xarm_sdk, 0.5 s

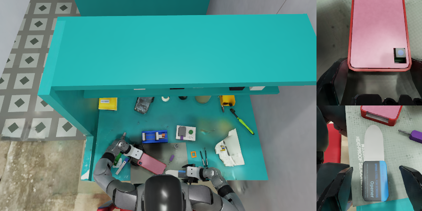R 107 -125 41, 8 71 -70, 99 -11 0, 57. L 191 100 15, -34 -59 -74, -87 49 1, 70. Camera 9 27 1188, 39 -2 -92, -3 -100 1
right.set_servo_cartesian([106.8, -124.7, 40.7, 180.0, -45.8, 83.7])
right.set_gripper_position(595)
left.set_servo_cartesian([191.3, 100.4, 15.3, 179.4, -42.5, -118.9])
left.set_gripper_position(729)

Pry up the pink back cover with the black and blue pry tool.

right.set_servo_cartesian([103.6, -125.4, 10.2, 179.7, -44.9, 83.8])
right.set_gripper_position(598)
left.set_servo_cartesian([191.2, 100.3, 15.5, 179.4, -42.5, -119.0])
left.set_gripper_position(570)
